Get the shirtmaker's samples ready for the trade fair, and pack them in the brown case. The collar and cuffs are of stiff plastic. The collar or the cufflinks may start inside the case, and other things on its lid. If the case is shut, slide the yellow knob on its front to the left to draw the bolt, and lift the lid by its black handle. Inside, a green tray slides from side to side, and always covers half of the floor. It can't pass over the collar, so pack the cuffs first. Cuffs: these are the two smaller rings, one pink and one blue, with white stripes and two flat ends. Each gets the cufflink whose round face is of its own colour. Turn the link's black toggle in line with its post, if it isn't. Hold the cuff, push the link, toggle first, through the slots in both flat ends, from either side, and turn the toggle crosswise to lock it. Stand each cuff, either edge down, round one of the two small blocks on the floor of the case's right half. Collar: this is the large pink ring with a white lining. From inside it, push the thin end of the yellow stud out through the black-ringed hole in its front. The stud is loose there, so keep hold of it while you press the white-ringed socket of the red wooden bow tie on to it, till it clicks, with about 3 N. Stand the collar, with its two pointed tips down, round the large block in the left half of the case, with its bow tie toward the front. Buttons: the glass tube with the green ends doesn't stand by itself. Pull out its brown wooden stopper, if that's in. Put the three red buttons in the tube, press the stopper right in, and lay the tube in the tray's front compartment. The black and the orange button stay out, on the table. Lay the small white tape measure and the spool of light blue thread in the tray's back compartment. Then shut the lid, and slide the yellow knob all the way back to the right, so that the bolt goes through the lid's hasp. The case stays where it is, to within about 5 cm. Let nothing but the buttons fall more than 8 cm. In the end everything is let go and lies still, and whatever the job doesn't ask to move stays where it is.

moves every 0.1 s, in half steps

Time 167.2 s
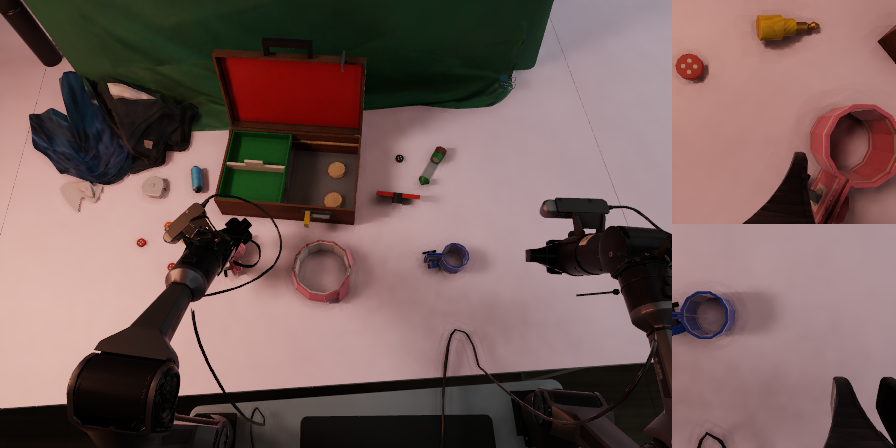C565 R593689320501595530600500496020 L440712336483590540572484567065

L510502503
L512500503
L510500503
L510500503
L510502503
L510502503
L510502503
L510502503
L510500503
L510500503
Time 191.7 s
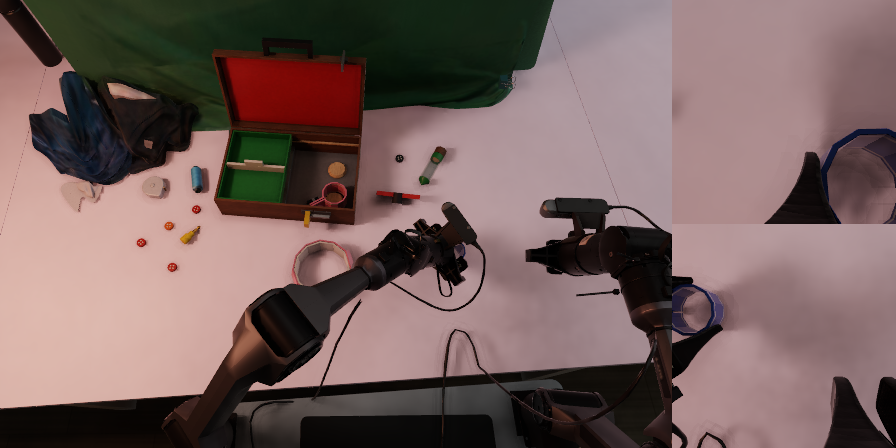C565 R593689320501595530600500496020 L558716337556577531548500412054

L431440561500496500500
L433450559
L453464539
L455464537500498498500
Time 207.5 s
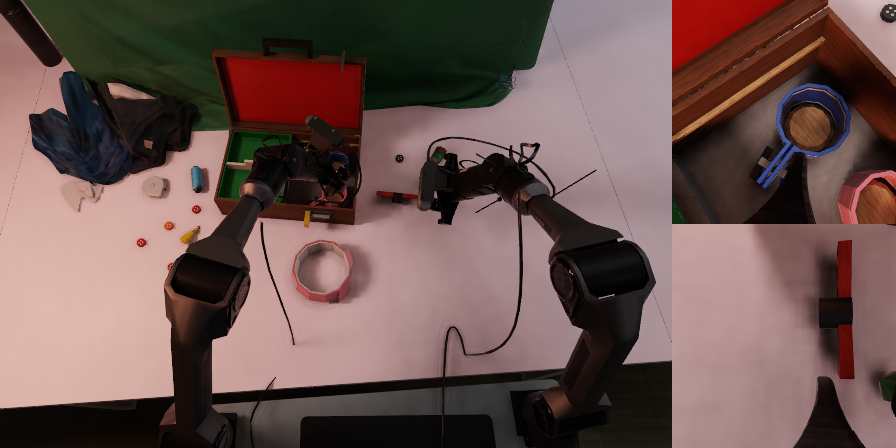C565 R545716367457585531513472595039 L497708379539581544575500434065

hold
hold
L484492503500492500500
L468484502498486500500
L442476502496476502500
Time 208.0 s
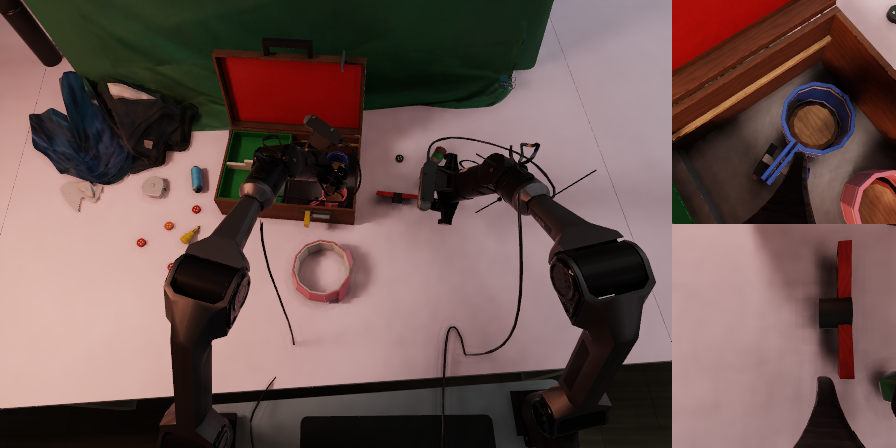C565 R545716367457585531513472595039 L495707380537581545577500437065

L422468498494470502500
L422472496494472502500
L416478492490470503500
L413484490488468503500
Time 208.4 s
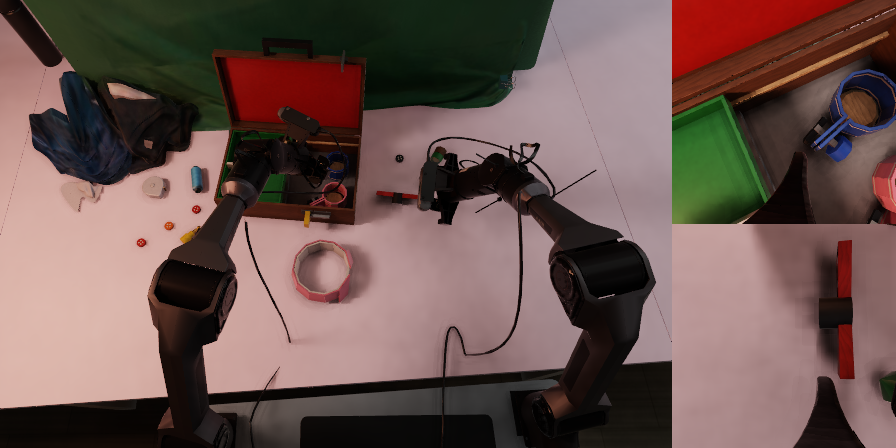C565 R545716367457585531513472595039 L483702381529582549587500450065

L423488488488470503500
L419492490490468503500
L415494490490468503500
L425498488490472503500
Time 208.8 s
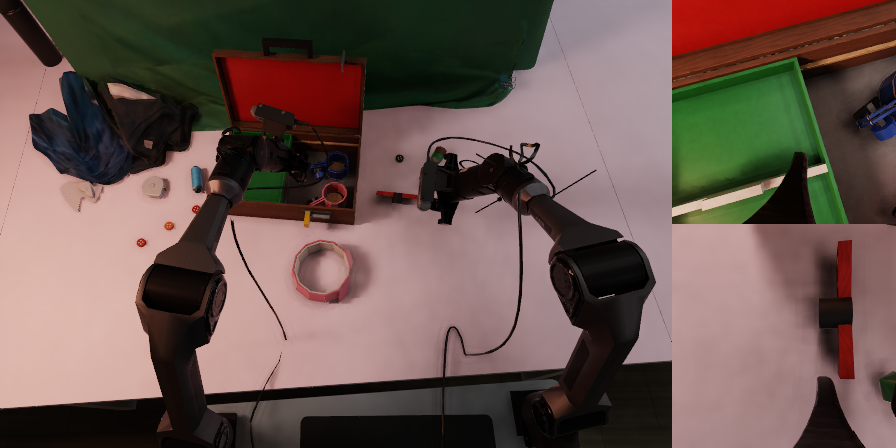C565 R545716367457585531513472595039 L471700382519584550594500466065

L427500489490474501500
L437502487490476501500
L445504488492478501500
L451504488492482501500
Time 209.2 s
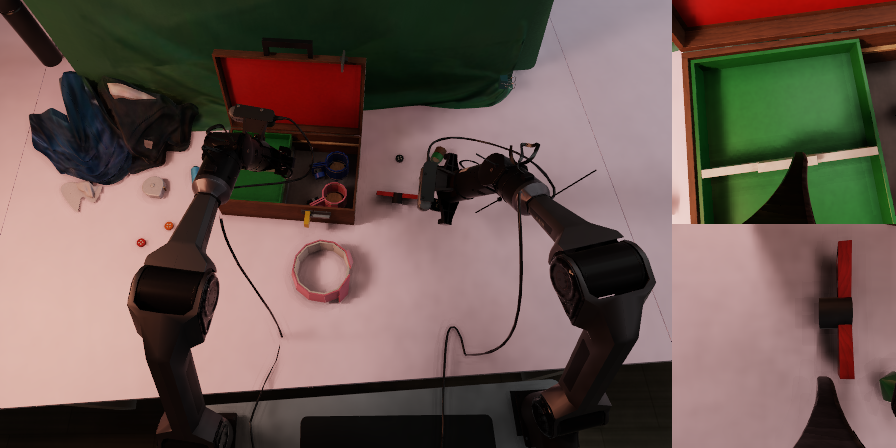C565 R545716367457585531513472595039 L462700382512586549598499479065

L457502489494484502500
L469502488494490502500
L475502488496492502500
L477502488496492502500
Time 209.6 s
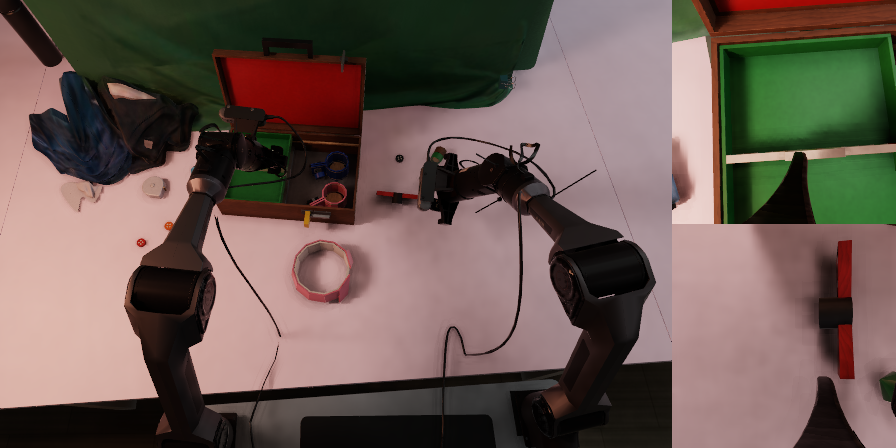C565 R545716367457585531513472595039 L458700381509587549599499484065

L475502488494492502500
L473502490494490502500
L473502490494490502500
L477502492496492502500
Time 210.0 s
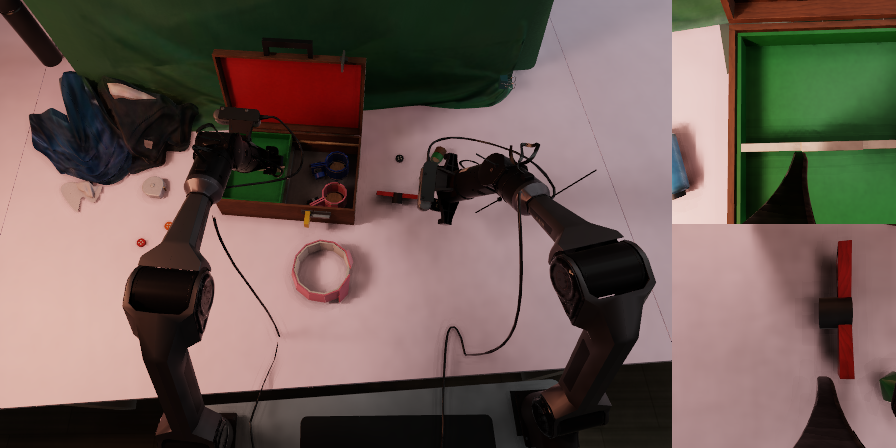C565 R545716367457585531513472595039 L455701381506588548599500488065

L482500493
L486500493
L490500493
L490500493
L490500493
L490500493
L490500493
L490500493
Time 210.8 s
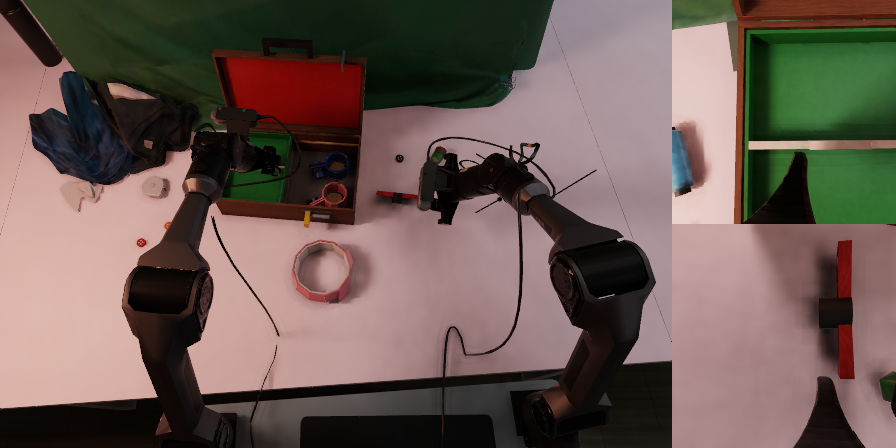C565 R545716367457585531513472595039 L454701381505588548599500490065

L492500493
L496498496
L498498496
hold
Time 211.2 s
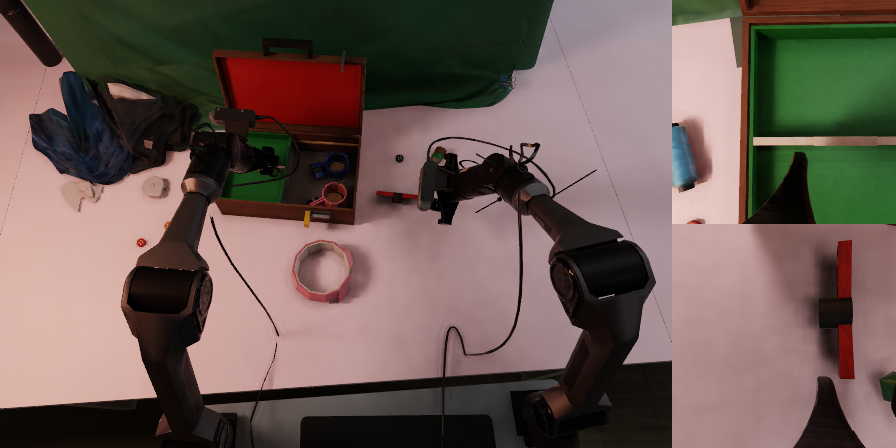C565 R545716367457585531513472595039 L453701380505588547600500490065

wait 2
L500512506
L499526514
L509540521
L518550529
L547536521
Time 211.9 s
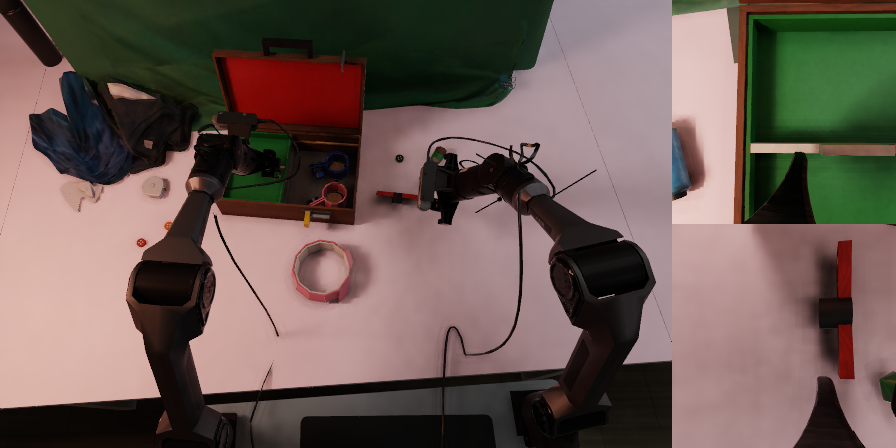C565 R545716367457585531513472595039 L454707382504589545600500491065

L573518513
L566504507
L574498505
L584498502
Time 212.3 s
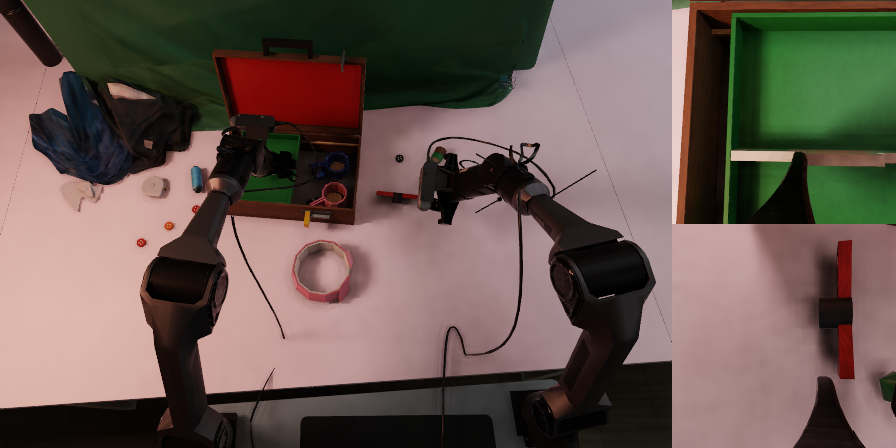C565 R545716367457585531513472595039 L462708382503589546600501492065

L574500503
L582500500
L588500500502504496500
L574500501
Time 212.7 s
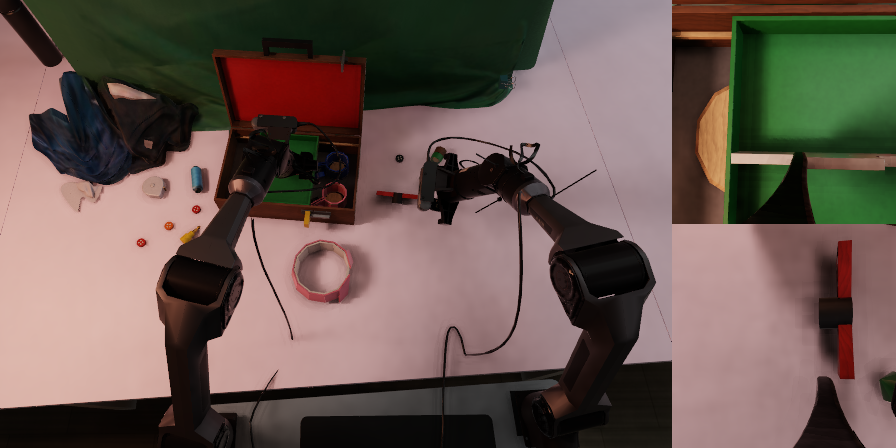C565 R545716367457585531513472595039 L473708381503589546600501492065

L578500500
L578500498
L574500499
L570500499
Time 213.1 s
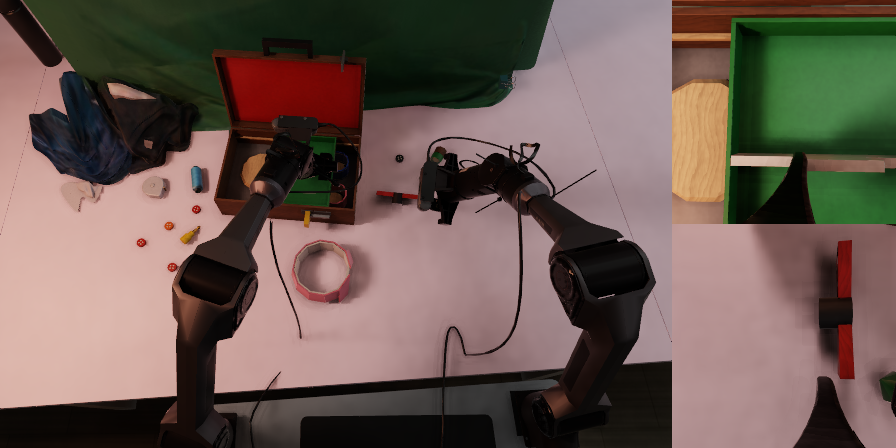C565 R545716367457585531513472595039 L483708381503589546600501492065

L562500499
L554500500
L548500500
L542500501
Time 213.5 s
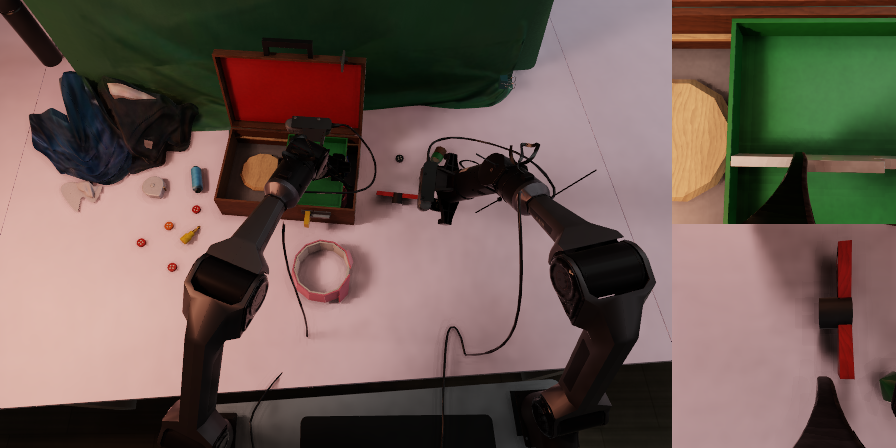C565 R545716367457585531513472595039 L488708380503589546600501492065

L538500501
L536500501
L536500501
L538500501
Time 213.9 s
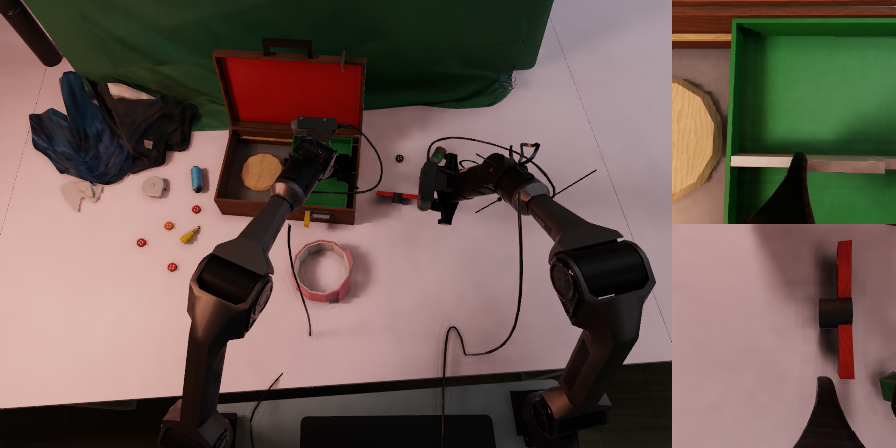C565 R545716367457585531513472595039 L491708380503589546600501492065

L534500500
L528500502
L524500502
L520500501
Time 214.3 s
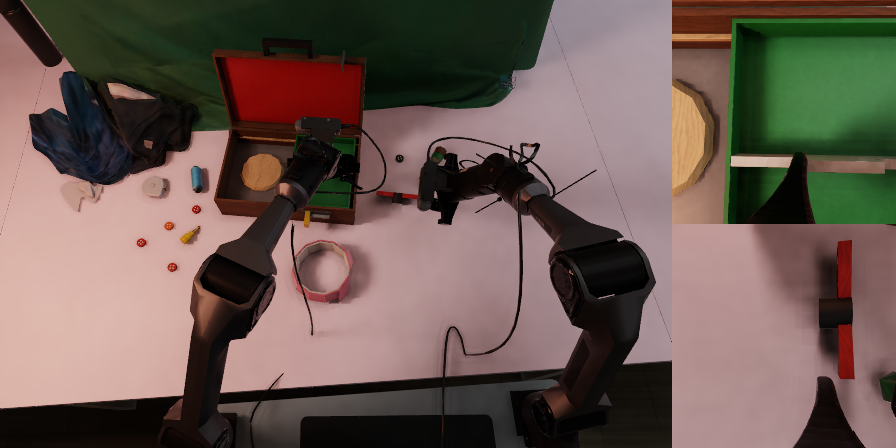C565 R545716367457585531513472595039 L493708380503589546600501492065

L520502503
L520500503
L520500501
L520502501
L520502501
L520502501
L520500501
L520500501
L518502501
L516500503
L516500503
L516502503
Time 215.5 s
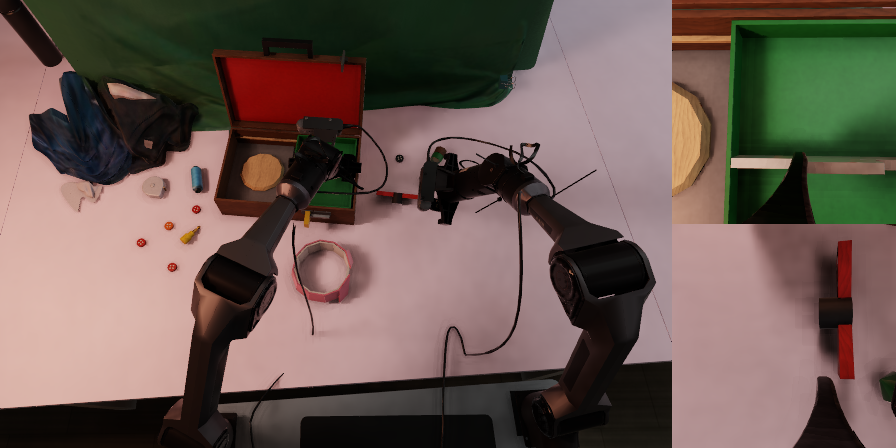C565 R545716367457585531513472595039 L493708380503589546600501491065

L514500503
L514500501
L514502501
L514502501
L514500503
L514500503
L514500501
L512502501
L512502501
L514502501
L506498500
L498496500
L493478489502500498500
L488460479
L474456474499488490500
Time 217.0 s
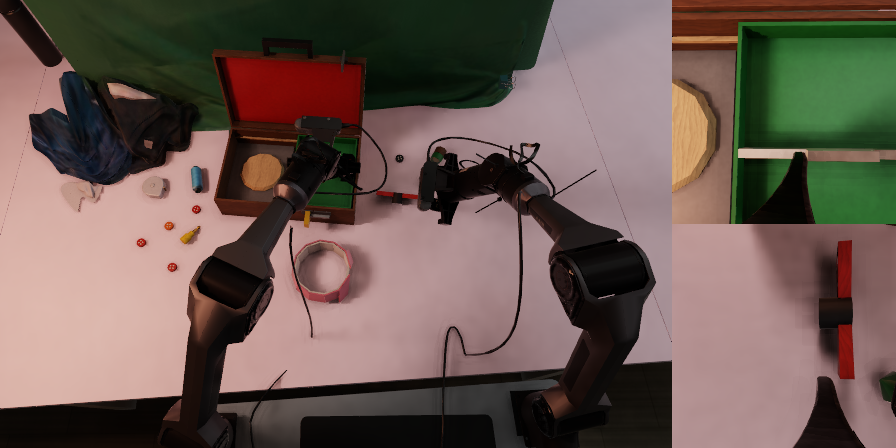C565 R545716367457585531513472595039 L493704378504588547600500492065

L462464471495476484500
L452482470489464479500
L444496472488458477500
L442500472486456475500
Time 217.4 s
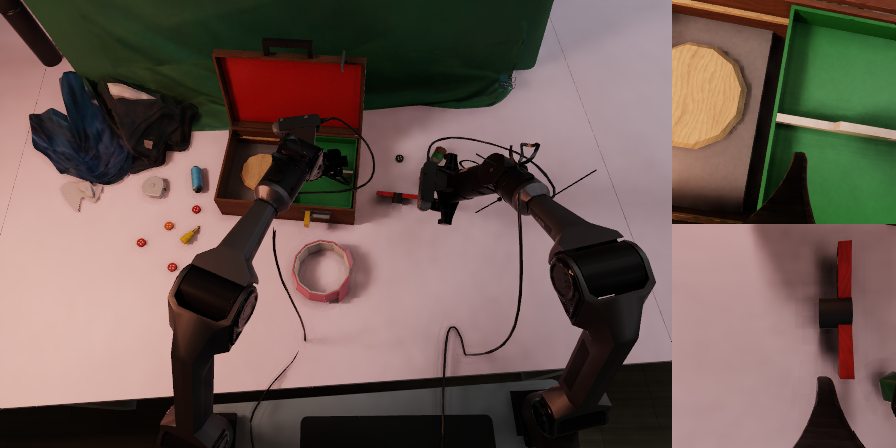C565 R545716367457585531513472595039 L485700374504589545599490510065

L442502470488456473500
L444500472488456473500
L446500474490456473500
L448500476490456473500
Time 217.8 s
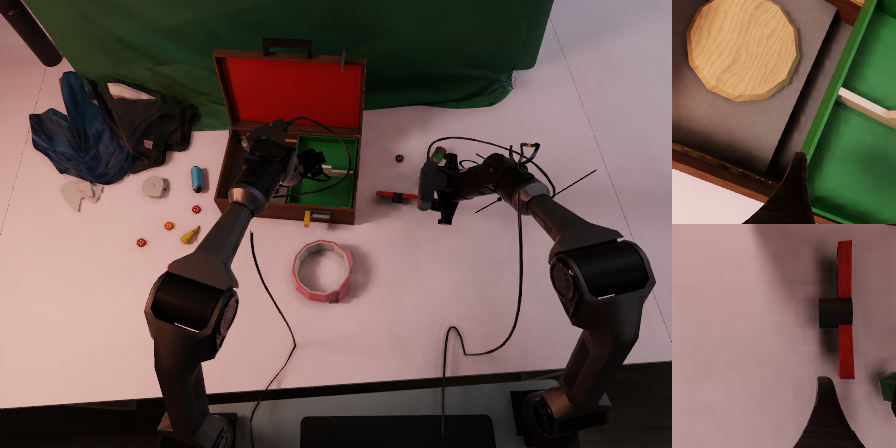C565 R545716367457585531513472595039 L476699370506591541591479535065

L448502476490454473500
L448502476490454473500
L450502476490454473500
L448504476492456473500
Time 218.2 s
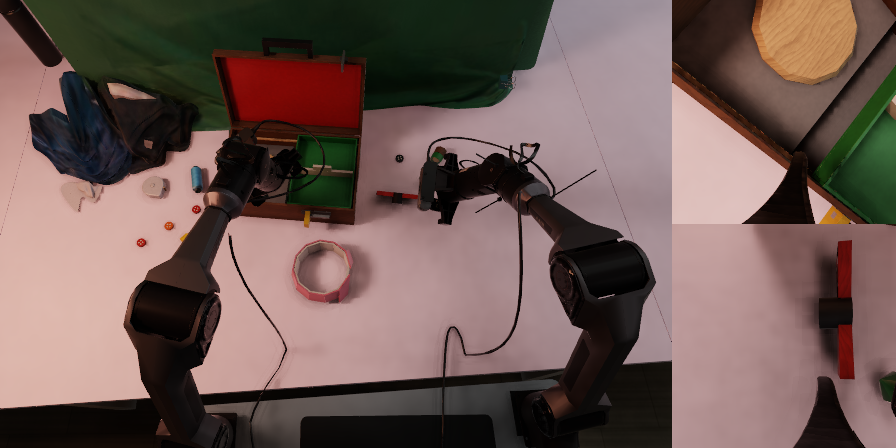C565 R545716367457585531513472595039 L467699366508592537576470558065

L450504476492456473500
L447506478492456473500
L447506478490456473500
L447508478490456473500
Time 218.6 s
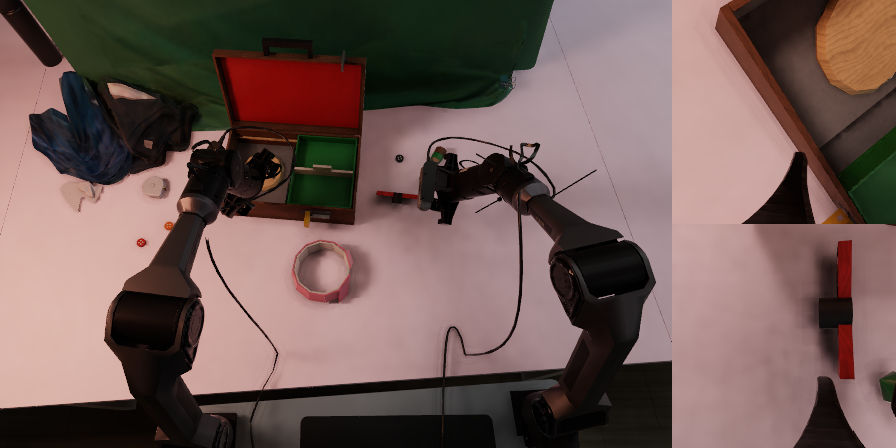C565 R545716367457585531513472595039 L458700362511593535554465576065

L450510476490456473500
L450512474490456473500
L450512474492456473500
L450512476492454473500
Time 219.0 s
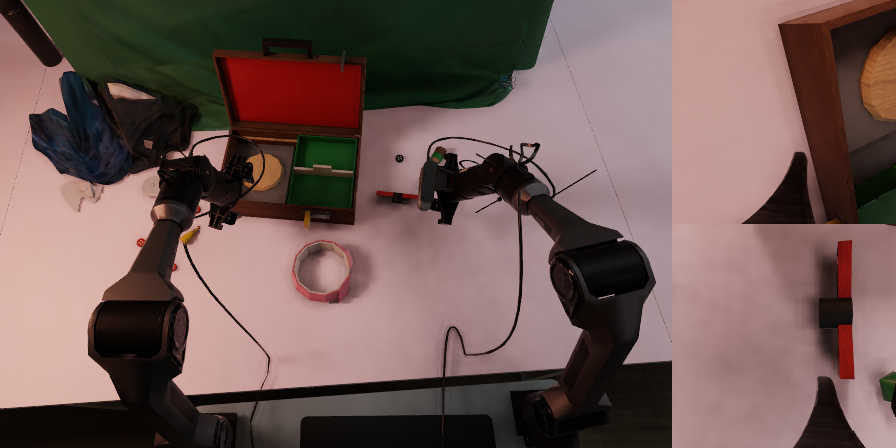C565 R545716367457585531513472595039 L449701358515593533529464589065

L448512476492454473500
L448514476492454473500
L450514476492456473500
L449516478490456473500
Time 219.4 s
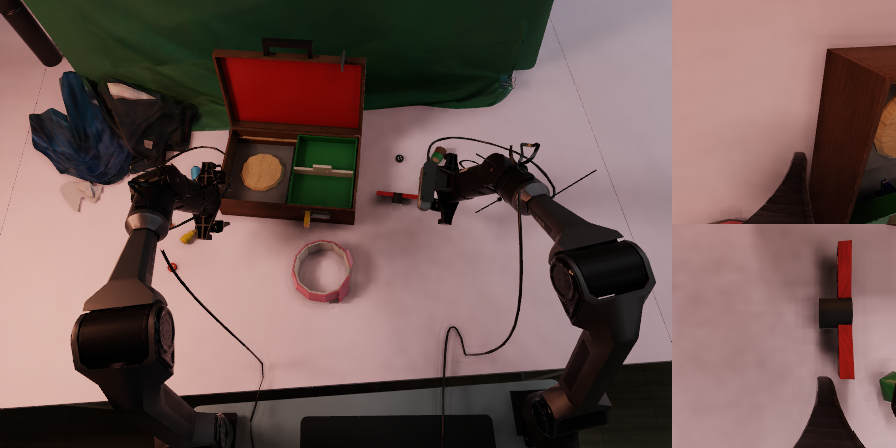C565 R545716367457585531513472595039 L440703354519592533501466594065

L449516478490456473500
L450518476490456473500
L450520472490456473500
L452522472490456473500
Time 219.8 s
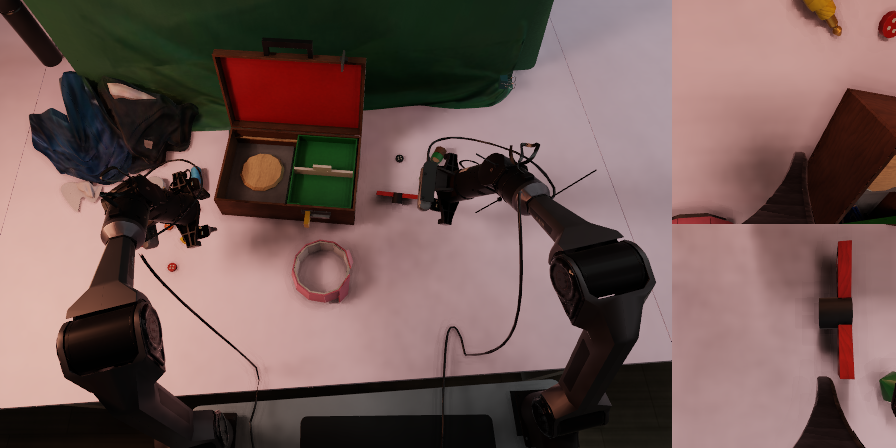C565 R545716367457585531513472595039 L431706351523591534473473592065

L452522472490456473500
L452522472490456473500
L452524474490454471500
L452528472488456471500
